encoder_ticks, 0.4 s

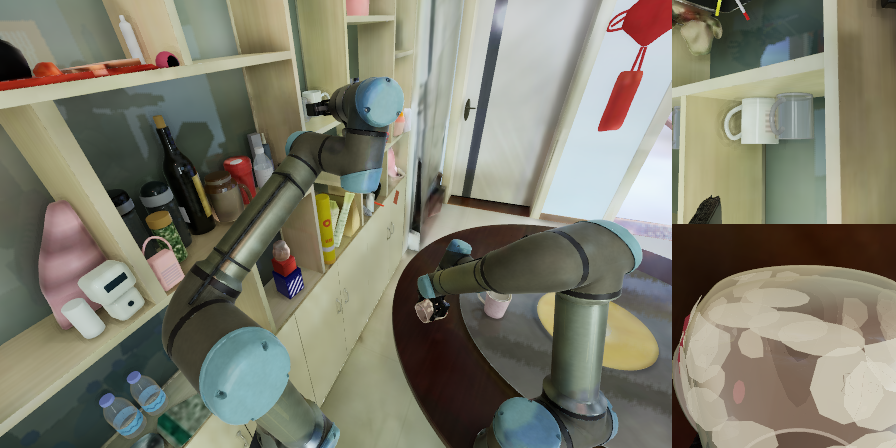R joints -66 -108 -121 -44 112 -96, 452 -141 37, -19 32 -93, -86 -51 0, 80. L joints -120 -80 -72 -46 146 -14, 431 159 828, 87 46 -17, -47 89 0, 87. Camera -338 -2 977, 82 19 -55, 17 -98 -9
1295,821,673,1550,3323,954,80,681,1137,1225,1530,3711,1890,87

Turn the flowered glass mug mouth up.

1295,824,669,1556,3324,954,88,681,1137,1225,1530,3711,1890,88
